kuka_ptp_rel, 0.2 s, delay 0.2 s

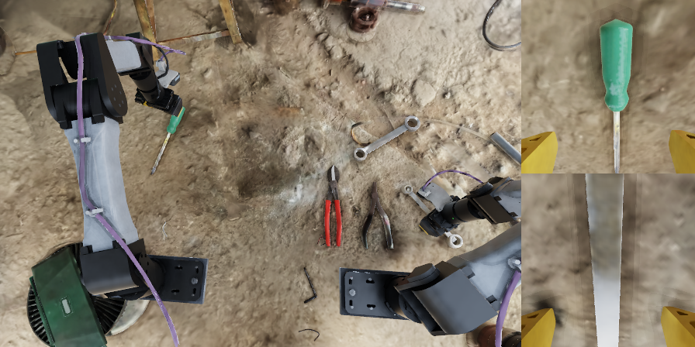R joints -52 165 71 4 0 -93, 193 -478 18, 0 0 -100, 65 -76 -1, 66. L joints 14 166 117 -39 -3 31, 471 362 116, 1 6 -100, -28 -96 -7, 68. Camera 57 2 876, 27 6 -96, 6 -100 -4

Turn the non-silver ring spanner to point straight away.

R: GRIP(65.7)
L: PTP_REL {A1 0.09, A2 0.03, A3 -0.03, A4 0.13, A5 0.06, A6 0.12}
L: GRIP(67.3)
